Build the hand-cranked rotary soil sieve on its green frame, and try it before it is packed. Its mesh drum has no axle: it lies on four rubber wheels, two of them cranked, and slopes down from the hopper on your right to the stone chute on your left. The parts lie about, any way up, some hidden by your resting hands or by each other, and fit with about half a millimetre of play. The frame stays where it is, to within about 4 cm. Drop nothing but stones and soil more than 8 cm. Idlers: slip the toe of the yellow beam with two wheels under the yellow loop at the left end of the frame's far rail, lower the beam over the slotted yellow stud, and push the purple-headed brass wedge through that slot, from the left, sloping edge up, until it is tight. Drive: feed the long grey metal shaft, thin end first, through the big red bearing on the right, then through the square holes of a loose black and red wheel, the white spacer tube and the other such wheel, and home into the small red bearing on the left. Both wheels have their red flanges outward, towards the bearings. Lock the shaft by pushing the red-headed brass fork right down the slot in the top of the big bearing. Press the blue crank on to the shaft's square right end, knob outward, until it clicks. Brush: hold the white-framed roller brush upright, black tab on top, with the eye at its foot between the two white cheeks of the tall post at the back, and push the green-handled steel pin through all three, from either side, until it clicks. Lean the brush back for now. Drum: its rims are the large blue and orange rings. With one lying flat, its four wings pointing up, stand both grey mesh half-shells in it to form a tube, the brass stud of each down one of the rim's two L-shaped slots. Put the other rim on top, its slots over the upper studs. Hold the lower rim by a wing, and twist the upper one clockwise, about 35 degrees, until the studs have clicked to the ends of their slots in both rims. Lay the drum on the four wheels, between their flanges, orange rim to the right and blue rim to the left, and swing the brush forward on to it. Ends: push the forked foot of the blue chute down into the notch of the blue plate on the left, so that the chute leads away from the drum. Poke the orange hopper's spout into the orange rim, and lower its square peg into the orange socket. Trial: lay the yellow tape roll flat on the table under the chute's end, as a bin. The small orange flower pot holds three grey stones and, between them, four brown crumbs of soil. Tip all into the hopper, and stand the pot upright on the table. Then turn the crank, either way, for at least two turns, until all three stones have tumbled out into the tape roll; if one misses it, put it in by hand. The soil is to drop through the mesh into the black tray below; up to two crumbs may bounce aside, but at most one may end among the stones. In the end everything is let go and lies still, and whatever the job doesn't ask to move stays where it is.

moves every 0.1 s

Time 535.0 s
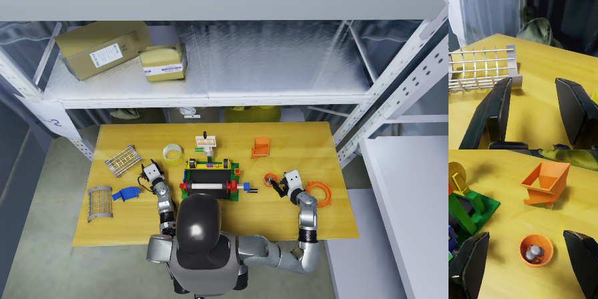C562 R557734344459549577589504545062e569718266 L417758369445513583583500555038e453750286

R504506496 L493515501493490494500
R504506497 L496514501493492496500
R504506497497501498500 L498512501494494497500
R504506497497501498500 L499510502495495498500
R504506496497501498500 L500508502496497498500
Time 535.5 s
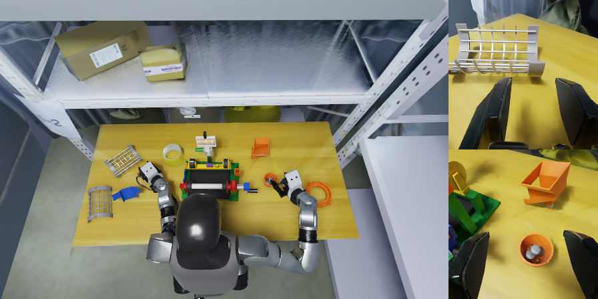C562 R557734344459549577589504545062e569718266 L412763369436524573575500566038e454748290

R504505497 L503505502
R504505497 L504504503
R504505497 L504503505
R504505497 L504503506
R504505497 L504503506
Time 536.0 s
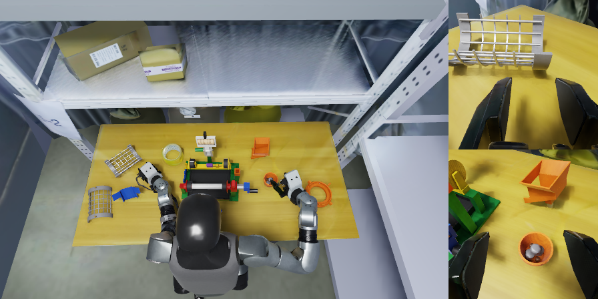C562 R558734344459550577589504545062e569718265 L411767369434527570573500568038e453748292

R504505497 L505501505
R502503498 L506498505
R501501499 L506496505
L506496505
L506496504
